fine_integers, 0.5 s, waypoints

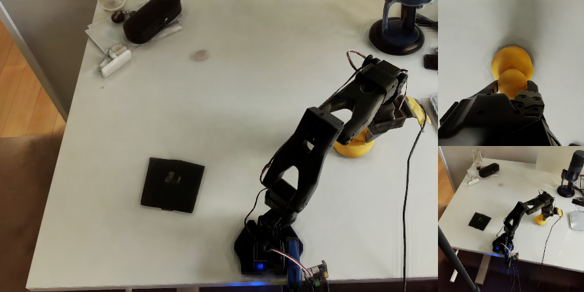R 191 -173 42, 1 -2 -100, 98 20 0, 36. Camera -260 14 659, 56 10 -83, 6 -100 -8
19101,-17310,4152,19783,24189,-132,3612

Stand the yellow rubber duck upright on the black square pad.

19330,-17001,5550,19778,24333,-120,0
